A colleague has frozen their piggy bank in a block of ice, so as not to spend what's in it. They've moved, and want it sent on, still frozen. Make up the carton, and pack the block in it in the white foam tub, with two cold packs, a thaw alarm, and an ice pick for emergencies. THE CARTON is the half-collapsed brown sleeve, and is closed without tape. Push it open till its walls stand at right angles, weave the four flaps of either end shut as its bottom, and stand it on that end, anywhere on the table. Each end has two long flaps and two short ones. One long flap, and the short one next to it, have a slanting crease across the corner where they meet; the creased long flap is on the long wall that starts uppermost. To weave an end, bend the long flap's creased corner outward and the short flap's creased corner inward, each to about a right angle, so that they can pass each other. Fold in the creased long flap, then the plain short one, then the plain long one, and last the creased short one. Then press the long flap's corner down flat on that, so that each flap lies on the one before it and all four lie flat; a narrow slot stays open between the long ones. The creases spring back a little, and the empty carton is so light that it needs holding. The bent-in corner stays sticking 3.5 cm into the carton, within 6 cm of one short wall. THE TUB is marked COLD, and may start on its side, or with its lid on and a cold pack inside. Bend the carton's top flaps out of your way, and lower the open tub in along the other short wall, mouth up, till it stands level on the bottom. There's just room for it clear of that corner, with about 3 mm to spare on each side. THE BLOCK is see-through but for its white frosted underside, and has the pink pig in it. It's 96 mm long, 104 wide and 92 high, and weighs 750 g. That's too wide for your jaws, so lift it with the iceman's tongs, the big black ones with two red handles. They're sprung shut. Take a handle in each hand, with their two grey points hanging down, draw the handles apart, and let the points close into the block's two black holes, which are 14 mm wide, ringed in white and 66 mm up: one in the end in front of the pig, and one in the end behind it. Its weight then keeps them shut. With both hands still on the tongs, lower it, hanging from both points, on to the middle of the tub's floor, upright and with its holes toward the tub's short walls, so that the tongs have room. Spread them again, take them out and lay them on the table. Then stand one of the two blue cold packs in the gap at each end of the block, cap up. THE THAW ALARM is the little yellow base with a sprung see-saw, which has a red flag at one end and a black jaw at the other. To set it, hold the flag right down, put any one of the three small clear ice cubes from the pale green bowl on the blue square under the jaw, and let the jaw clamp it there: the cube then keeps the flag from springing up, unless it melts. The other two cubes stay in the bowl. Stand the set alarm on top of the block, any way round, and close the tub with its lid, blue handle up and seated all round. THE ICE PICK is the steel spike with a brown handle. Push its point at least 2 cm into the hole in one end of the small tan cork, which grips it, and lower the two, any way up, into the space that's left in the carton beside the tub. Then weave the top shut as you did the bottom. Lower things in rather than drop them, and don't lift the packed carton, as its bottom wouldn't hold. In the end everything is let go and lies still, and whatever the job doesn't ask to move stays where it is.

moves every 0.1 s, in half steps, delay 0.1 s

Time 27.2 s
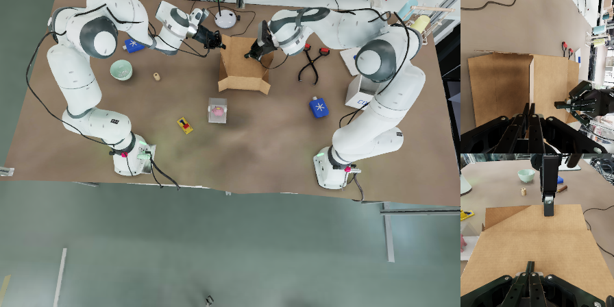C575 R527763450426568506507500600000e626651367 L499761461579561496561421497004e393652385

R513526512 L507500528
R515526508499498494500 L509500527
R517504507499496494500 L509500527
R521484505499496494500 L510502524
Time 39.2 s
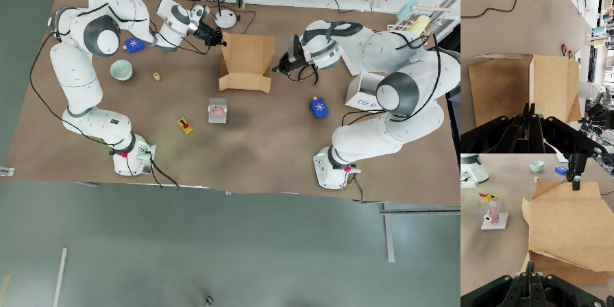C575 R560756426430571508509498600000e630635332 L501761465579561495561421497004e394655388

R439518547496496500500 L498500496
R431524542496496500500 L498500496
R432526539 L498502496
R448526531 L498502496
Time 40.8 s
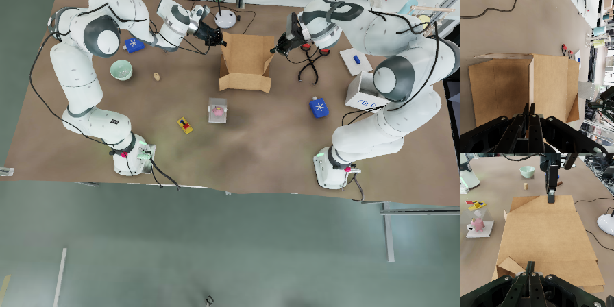C575 R558748448430571507508498600000e632639346 L501761465579561495561421497004e394655388

R484526587 L496500497
R483538560 L496500497
R486548539 L496502497
R498574523 L496500497
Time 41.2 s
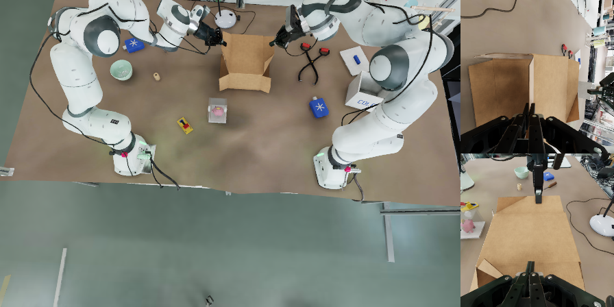C575 R557750457429570506508500600000e633643355 L501761465579561495561421497004e394655388

R511594517 L496500497
R512584519 L496500497
R504590521 L496500497
R492588520 L496500497
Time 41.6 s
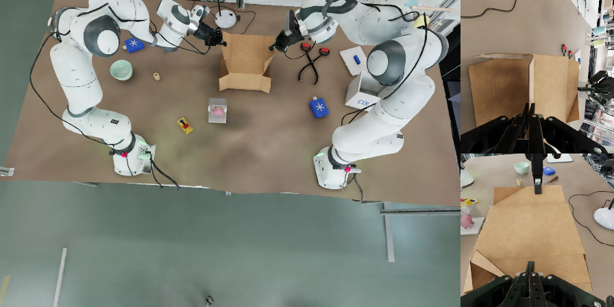C575 R559760456430571504508502600000e633645360 L501761465579561495561421497004e394655388

R486582521 L496500497
R480578522 L496500497
R473570523 L496500497
R471564522505500502500 L496500497
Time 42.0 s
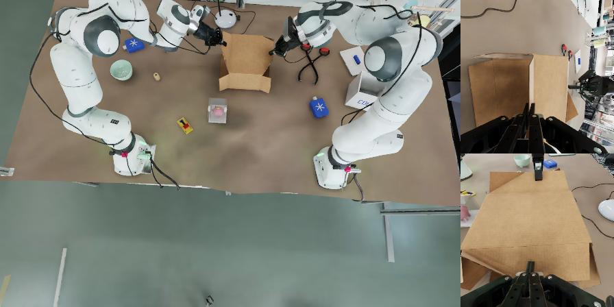C575 R560768456430572503507502600000e633648364 L501761465579561495561421497004e394655388

R472556521505502502500 L496500497
R472548521505502502500 L496500497
R470540520506500504500 L496500497
R466534517506500504500 L496500497
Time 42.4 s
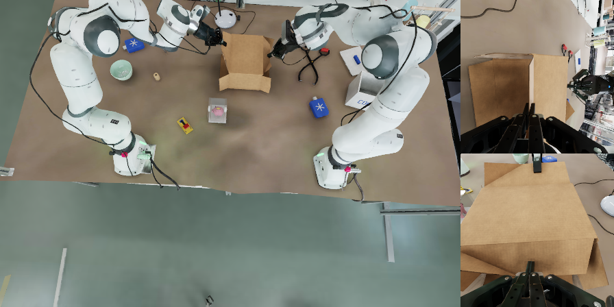C575 R558772457431572503507502600000e633650367 L501761465579561495561421497004e394655388

R463532519506500504500 L496500497
R460532518506502504500 L496500497
R460530518506502504500 L496500497
R463528516506500504500 L496500497
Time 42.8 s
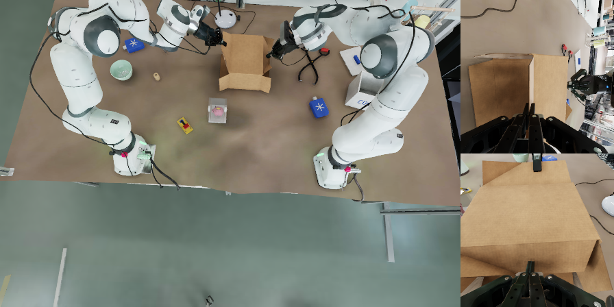C575 R557773457431572504507502600000e632651368 L501761465579561495561421497004e394655388

R468526516 L496500497
R472524516 L496500497
R474524515 L496500497
R474524515 L496500497
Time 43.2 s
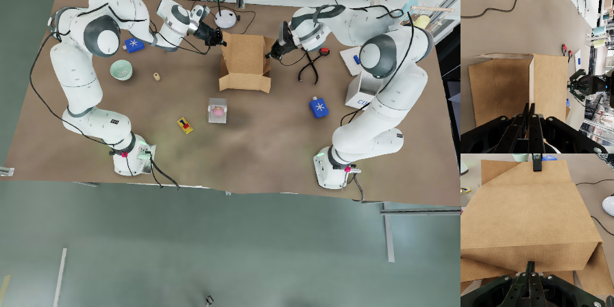C575 R556774457430572504507501600000e632652369 L501761465579561495561421497004e394655388

R476522514 L496500497
R480520514 L496500497
R483516511 L496500497
R485516510 L496500497
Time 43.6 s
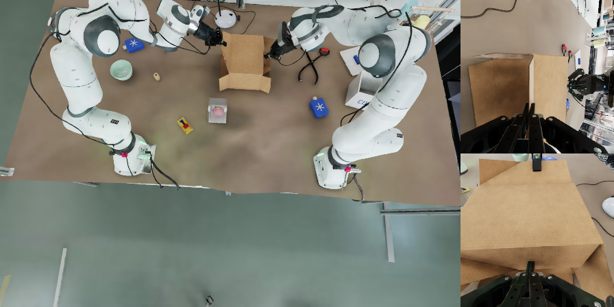C575 R555775458430571504507501600000e632652370 L501761465579561495561421497004e394655388

R485514510 L496500497
R485514510 L496500497
R485514510 L496500497
R502502508 L496500497
R518490509 L496500497
R547490505 L496500497
R578490503 L496500497
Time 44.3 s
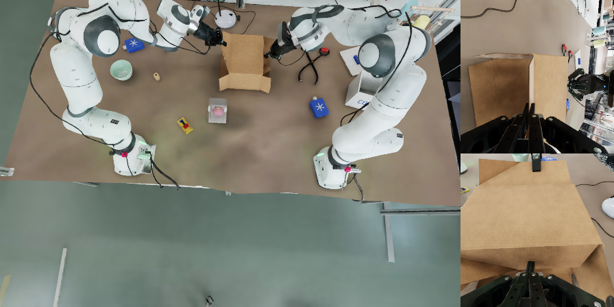C575 R555775459430571505507500600000e633652370 L501761465579561495561421497004e394655388

R593492498 L496500497
R603494495501498502500 L496500497
R606496493503494501500 L496500497
R582504516511484499500 L496500497
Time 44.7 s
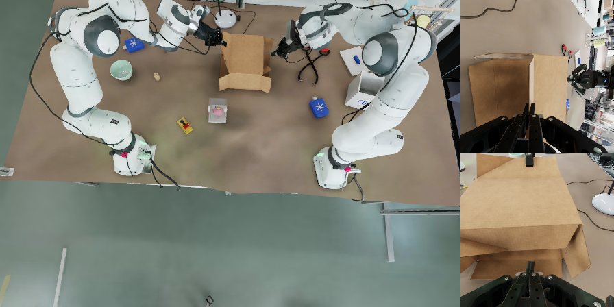C575 R568775462429570507508499600000e636652370 L501761465579561495561421497004e394655388

R559512537519476497500 L496500497
R535514538516478496500 L496500497
R517524556518474495500 L496500497
R511536571521472496500 L496500497
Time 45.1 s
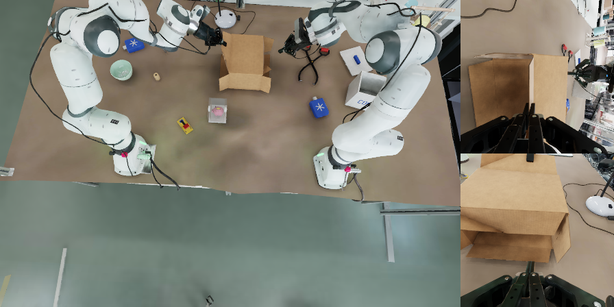C575 R575775468429570508500489599000e639654373 L501761465579561495561421497004e394655388

R510542578521470498500 L496500497
R510546587521468498500 L496500497
R513550592523468497500 L496500497
R514546589521470498500 L496500497
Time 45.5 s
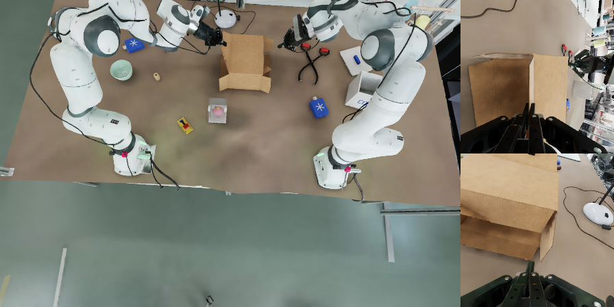C575 R575779479429570507487477596000e640662380 L501761465579561495561421497004e394655388

R511546588523470497500 L496500497
R510544587523470497500 L496500497
R493536566516476496500 L496500497
R476528546510482497500 L496500497
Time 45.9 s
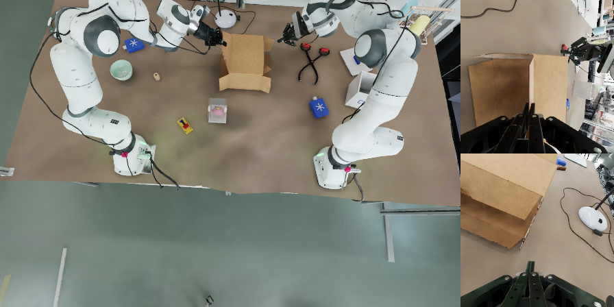C575 R576783492428569507476466591000e640671387 L501761465579561495561421497004e394655388

R447522525504488495500 L496500497
R425516511502490495500 L496500497
R437514505501492493500 L496500497
R458514488499496494500 L496500497
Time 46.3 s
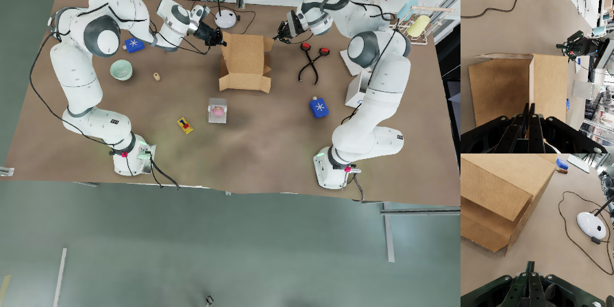C575 R566784494427568505472463589000e638677390 L501761465579561495561421497004e394655388

R482514473498500492500 L496500497
R501508448496500493500 L496500497
R508500427497502495500 L496500497
R501490410 L496500497
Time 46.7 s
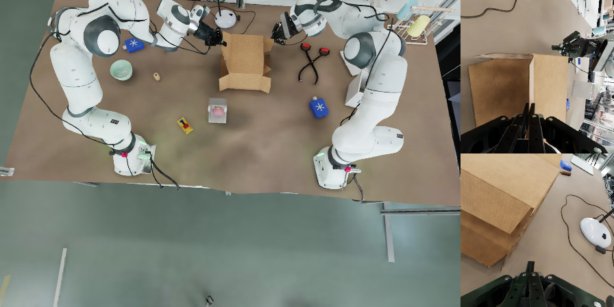C575 R561786491428569505471464588000e635676390 L501761465579561495561421497004e394655388

R492478401 L496500497
R485478404 L496500497
R479484410 L496500497
R478492426 L496500497
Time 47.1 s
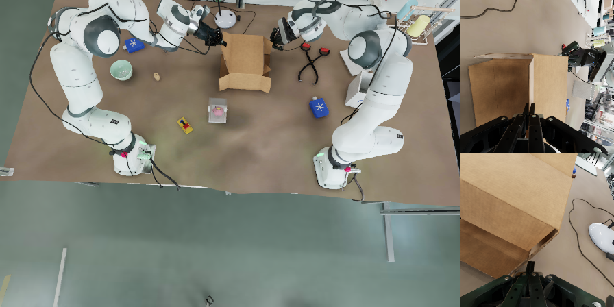C575 R557784481428569505472464589000e635670386 L501761465579561495561421497004e394655388

R478498435 L496500497
R485498449 L496500497
R491498460 L496500497
R495494469 L496500497
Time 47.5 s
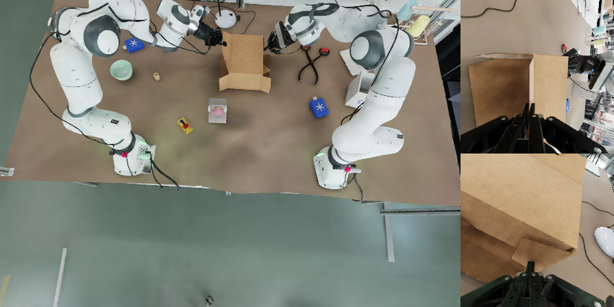C575 R554784476429570505472464589000e634667384 L501761465579561495561421497004e394655388

R499492476 L496500497
R515480477 L496500497
R528468477 L496500497
R543472469496502497500 L496500497
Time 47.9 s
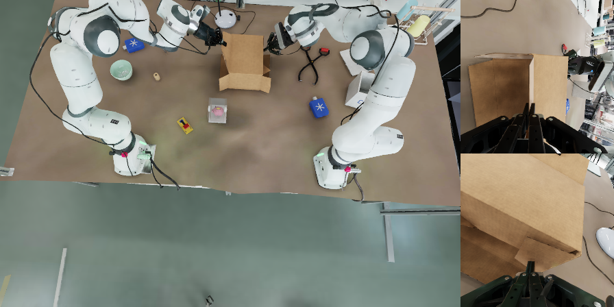C575 R555784476429570505472464589000e634666384 L501761465579561495561421497004e394655388

R554478461494504496500 L496500497
R557498440485514492500 L496500497
R556516424476524488500 L496500497
R553530410468534485500 L496500497
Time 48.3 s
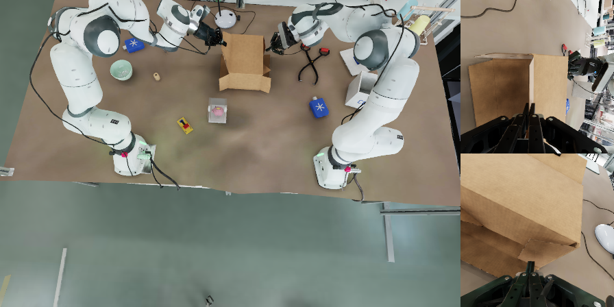C575 R560784473430572506475469592000e635663381 L501761465579561495561421497004e394655388

R553536406465540480500 L496500497
R552538404466540477500 L496500497
R549534410469538478500 L496500497
R542520427475532481500 L496500497
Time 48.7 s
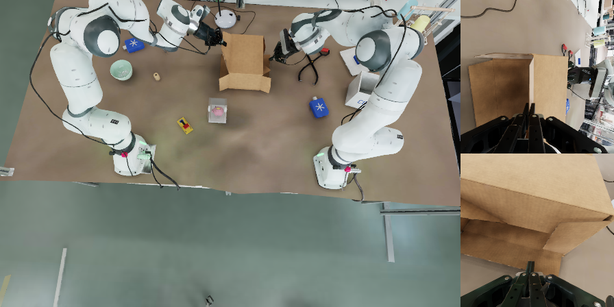C575 R565791461437578505490486599000e634659378 L501761465579561495561421497004e394655388

R535518442481526485500 L496500497
R530518453485522488500 L496500497
R526518458486520489500 L496500497
R524518463488518490500 L496500497
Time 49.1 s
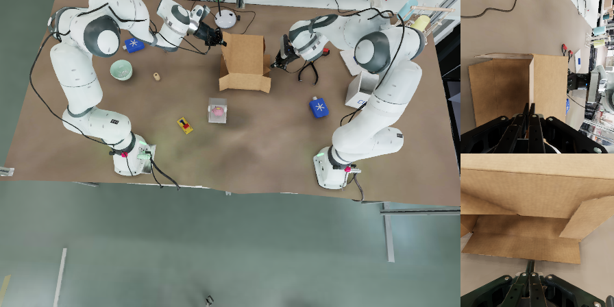C575 R568795455442581504500495600000e632658376 L501761465579561495561421497004e394655388

R520512469491514491500 L496500497
R517510476494510492500 L496500497
R512510480495508494500 L496500497
R510512484497506495500 L496500497
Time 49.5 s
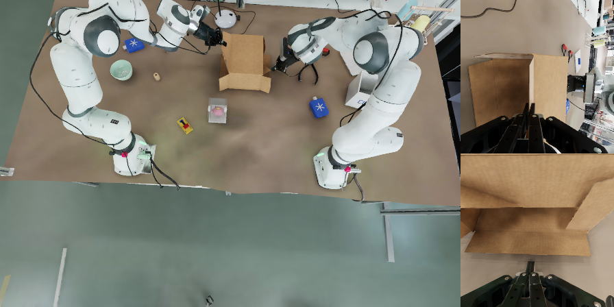C575 R568797453444582503504498600000e631658376 L501761465579561495561421497004e394655388

R508516485497506495500 L496500497
R509520487497506495500 L496500497
R507518487497506495500 L496500497
R508516489498506496500 L496500497
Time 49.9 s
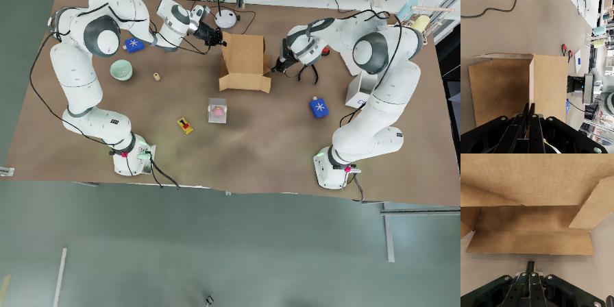C575 R568798452444583504504499600000e631658376 L501761465579561495561421497004e394655388

R509512491496506497500 L496500497
R510510493498504496500 L496500497
R510510493 L496500497
R510510493 L496500497
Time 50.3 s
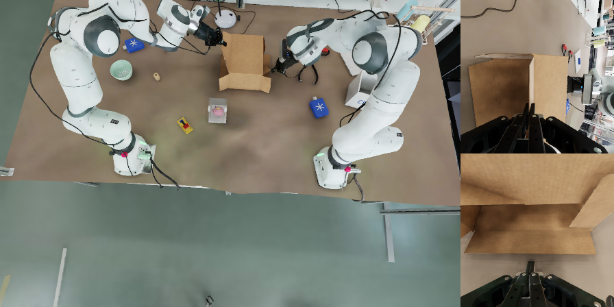C575 R568799452444583504505499600000e631658376 L501761465579561495561421497004e394655388

R510510493 L496500497
R510510493 L496500497
R510510493 L496500497
R508508494 L496500497
R504506494 L496500497
R501502497 L496500497
L496500497
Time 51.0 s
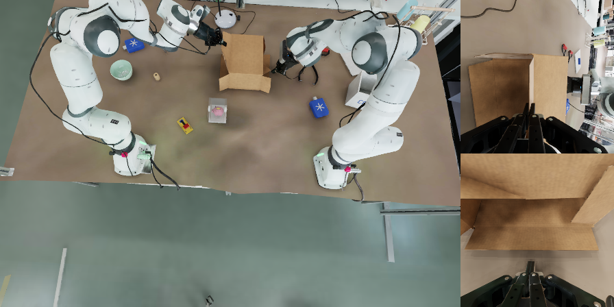C575 R569800451445584504506499600000e630658376 L501761465579561495561421497004e394655388

L496500497
L496500497
R487498497 L496500497
R477498498 L496500497
R463496498 L496500497
R453494499498502501500 L496500497
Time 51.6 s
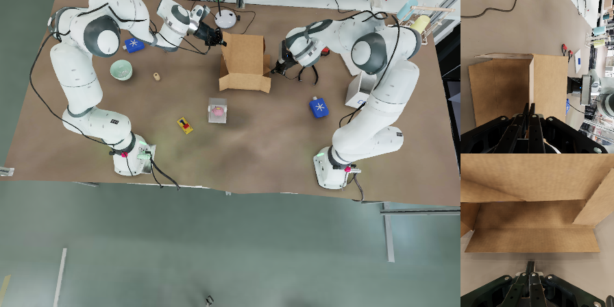C575 R567800450446584504506500600000e629658376 L501761465579561495561421497004e394655388

R448480504500502509500 L496500497
R446466509501502520500 L496500497
R447460516503500528500 L496500497
R446458517506498533500 L496500497
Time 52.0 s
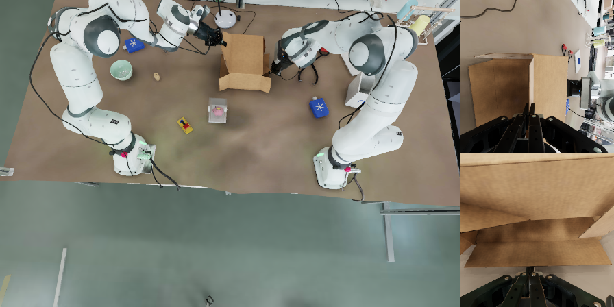C575 R561798449443582505509501600000e628658376 L501761465579561495561421497004e394655388

R450464516504496534500 L496500497
R452472516503494532500 L496500497
R463480515504494525500 L496500497
R470484515503494519500 L496500497
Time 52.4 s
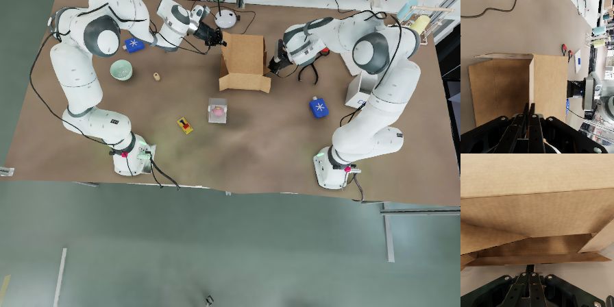C575 R556795450434575506510501600000e631659377 L501761465579561495561421497004e394655388

R473484514503494514500 L496500497
R475482513504494512500 L496500497
R495468512504494512500 L496500497
R513456509504494512500 L496500497
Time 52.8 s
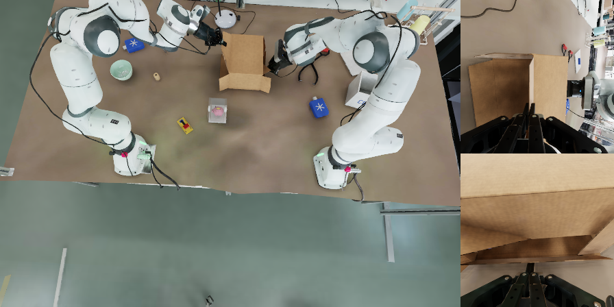C575 R556795450433574505510501600000e632659377 L501761465579561495561421497004e394655388

R544456507504494512500 L496500497
R572458504505494509500 L496500497
R583464496504494507500 L496500497
R582470467503492505500 L496500497
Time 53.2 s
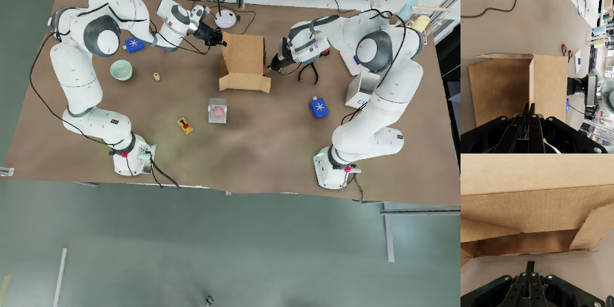C575 R563793453431572506511501599000e635658377 L501761465579561495561421497004e394655388

R573474440505492504500 L496500497
R545474412504492503500 L496500497
R522472394504492503500 L496500497
R504468384504492503500 L496500497
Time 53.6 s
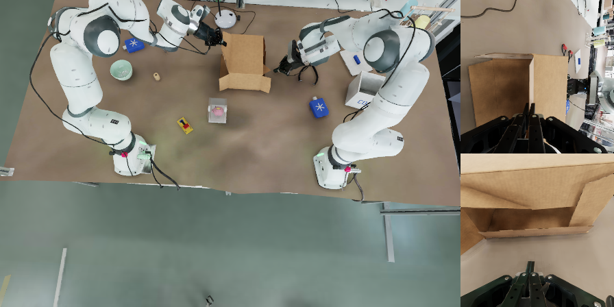C575 R571794445431572506510502599000e638655373 L501761465579561495561421497004e394655388

R497468410504492503500 L496500497
R499468411505494502500 L496500497
R502470411505494502500 L496500497
R502474402506496504500 L496500497
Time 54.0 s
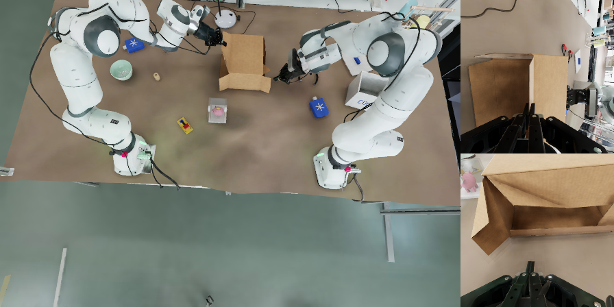C575 R570793432430571504509503600000e637650367 L501761465579561495561421497004e394655388

R505474417507496501500 L496500497
R506474414507494501500 L496500497
R505474412507494501500 L496500497
R503474404507496501500 L496500497
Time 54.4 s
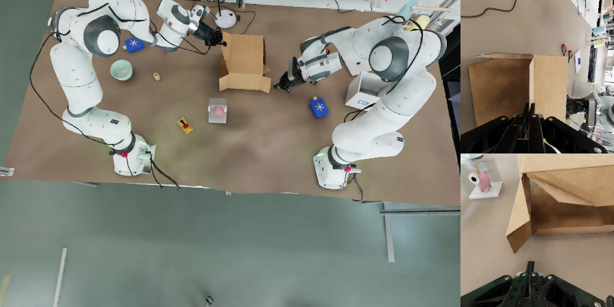C575 R569793419430571504509503600000e635646361 L501761465579561495561421497004e394655388

R504474419507496501500 L496500497
R502474425507494501500 L496500497
R499472428508494503500 L496500497
R470474450508494503500 L496500497
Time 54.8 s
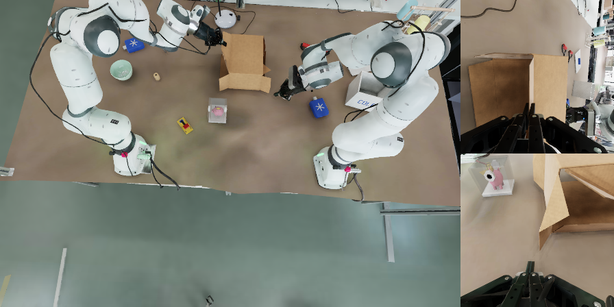C575 R569793408431572504509503600000e633643356 L501761465579561495561421497004e394655388

R445474467506494504500 L496500497
R417476486506494504500 L496500497
R402478498508494503500 L496500497
R412482507507496501500 L496500497
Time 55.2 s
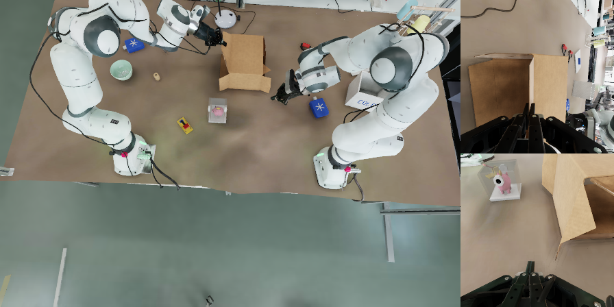C575 R561791403430571504509503600000e631642353 L501761465579561495561421497004e394655388

R436494524505496502500 L496500497
R460504541 L496500497
R492514567 L496500497
R512522586 L496500497
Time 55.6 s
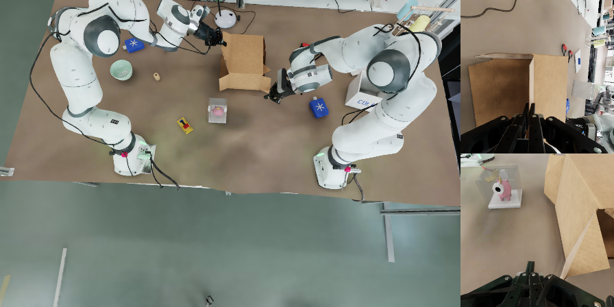C575 R554790406431572506508500600000e629643355 L501761465579561495561421497004e394655388

R517520572 L496500497
R518504571 L496500497
R516486566 L496500497
R509488574 L496500497
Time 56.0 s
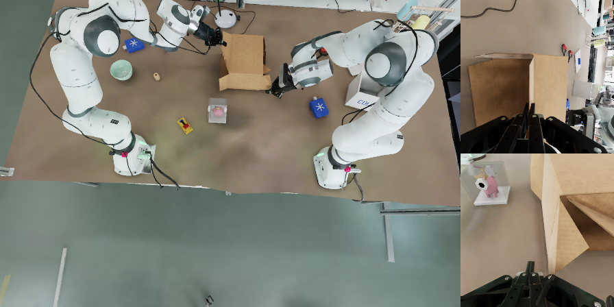C575 R558792416431572506509500600000e630646360 L501761465579561495561421497004e394655388

R501494573500496504500 L496500497
R494500559500494504500 L496500497
R482506548498494505500 L496500497
R472508541498494505500 L496500497
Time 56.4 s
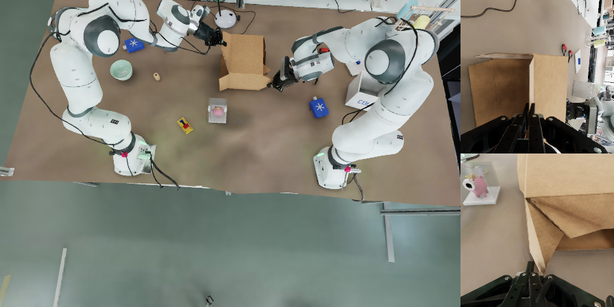C575 R559791424431572507510499600000e632647363 L501761465579561495561421497004e394655388

R467506537498494505500 L496500497
R468504534500494504500 L496500497
R472500530 L496500497
R472500528 L496500497
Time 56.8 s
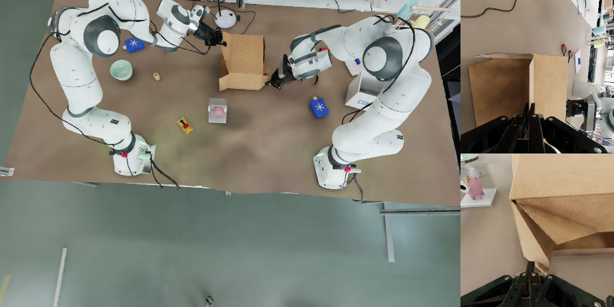C575 R557792427430571506509500600000e632649366 L501761465579561495561421497004e394655388

R472498528 L496500497
R469498527 L496500497
R467498528 L496500497
R471498526 L496500497
